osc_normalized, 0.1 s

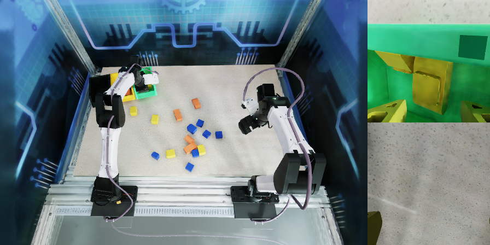R 279 -311 150, 24 -1 -97, 46 -88 12, 88. L 598 233 47, 47 -5 -88, -87 -23 -44, 41. Camera -159 -27 943, 49 3 -87, 1 -100 -3

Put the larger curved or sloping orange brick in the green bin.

[0.000, 0.000, 0.000, 0.000, 0.000, 0.000, -0.90, -0.072, -0.036, 0.099, -0.012, 0.008, 0.011, 0.11]
